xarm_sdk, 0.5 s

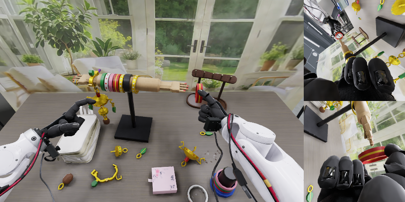R 542 -171 276, 62 71 35, -62 16 77, 69, tips -44 -107 210, -30 -194 207, -10 -117 108, 4 -115 106, 15 -113 96. L 436 199 258, -11 -99 4, 99 -11 -8, 93, tips -66 102 194, -46 217 193, -8 129 111, 4 125 96, 20 119 86. Camera 87 -21 690, 73 2 -68, 2 -100 -1
right.set_servo_cartesian([542.0, -171.5, 276.4, 65.8, 32.3, 125.3])
right.set_gripper_position(602)
right.move_thumb(-44.0, -107.0, 209.7)
right.move_index(-29.7, -194.1, 206.7)
right.move_middle(-9.6, -117.4, 108.0)
right.move_ring(4.2, -115.4, 106.4)
right.move_little(15.1, -112.8, 96.5)
left.set_servo_cartesian([435.6, 198.7, 257.9, -66.1, 84.9, -162.6])
left.set_gripper_position(850)
left.move_thumb(-66.3, 102.3, 194.4)
left.move_index(-46.2, 216.8, 192.6)
left.move_middle(-8.1, 128.7, 111.0)
left.move_ring(4.3, 125.1, 96.5)
left.move_little(20.3, 118.6, 86.2)

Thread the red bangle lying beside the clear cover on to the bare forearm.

right.set_servo_cartesian([558.0, -164.2, 283.9, 61.1, 31.4, 124.5])
right.set_gripper_position(544)
right.move_thumb(-44.6, -106.6, 209.7)
right.move_index(-30.0, -194.4, 206.7)
right.move_middle(-9.7, -117.5, 108.0)
left.set_servo_cartesian([435.6, 198.7, 257.9, -66.8, 84.8, -163.2])
left.move_little(20.2, 118.7, 86.2)
